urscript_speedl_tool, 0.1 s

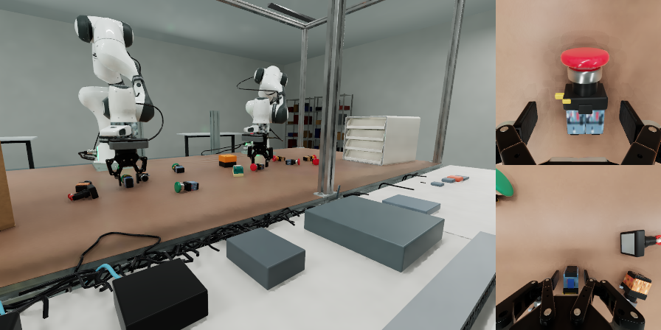R -454 227 898, 1 100 1, -81 1 -58, 59. L 65 227 1266, 0 100 -1, -80 1 60, 83. Camera 245, 0 17 99, 100 -1 0

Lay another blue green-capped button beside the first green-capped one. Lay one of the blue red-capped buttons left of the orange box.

speedl(in_tool([0.000, 0.000, 0.000, 0.00, 0.00, 0.00]), a=5) # right
rq_move(89) # right
speedl(in_tool([0.002, -0.002, -0.003, 0.00, 0.00, 0.00]), a=5) # left
rq_move(15) # left
